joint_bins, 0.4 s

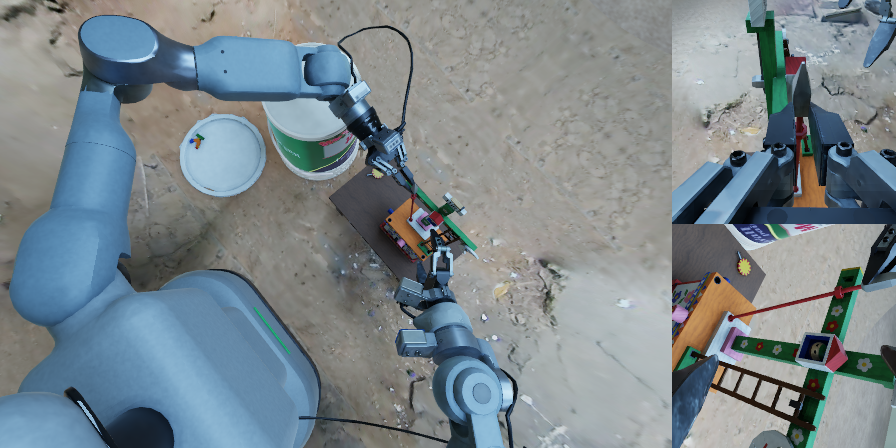R joints 24 19 -70 125 -4 -7 -27, 455 -74 474, 50 61 -62, 47 41 78, 100. L joints -17 -39 72 -77 -71 -14 57, 516 36 479, 1 -96 -29, -100 0 -1, 9. Camera 274 3 1205, 9 11 -99, 77 -64 0

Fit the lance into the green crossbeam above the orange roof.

128 128 128 128 128 128 128 255 128 128 128 128 128 129 128 122
